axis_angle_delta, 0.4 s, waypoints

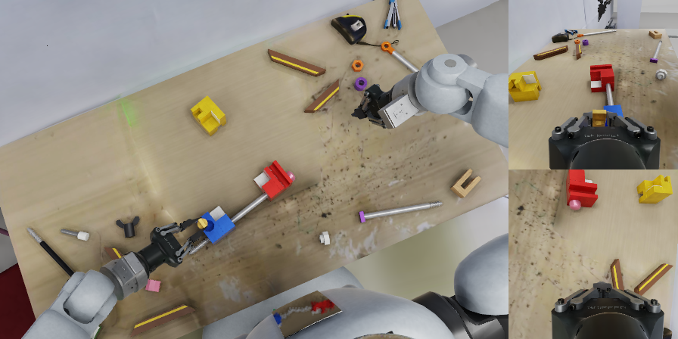R 391 -318 139, 28 27 -92, 93 16 33, 0. L 313 94 98, 22 -81 -54, -97 -22 -7, 22. Camera 145 41 1239, 20 -9 -98, -42 -91 0

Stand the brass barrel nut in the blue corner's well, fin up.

right position: 0.0 0.0 0.0; rotation: 0.26 0.47 0.84 0.1
left position: -0.6 -0.7 0.1; rotation: -0.72 0.66 0.23 4.3; gripper: 0.0
